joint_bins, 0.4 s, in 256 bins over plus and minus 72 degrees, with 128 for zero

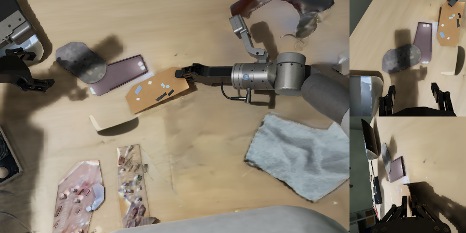R joints 37 28 -71 -52 108 34 23, 470 -36 34, 29 85 -45, -2 -46 -89, 7. L joints -35 57 44 -83 -23 31 -54, 480 259 139, 28 -50 -82, -88 -48 0, 67. Camera 122 25 920, 27 -4 -96, -14 -99 0

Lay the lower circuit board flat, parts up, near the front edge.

129 137 133 108 138 131 111 0 128 128 128 128 128 128 128 237
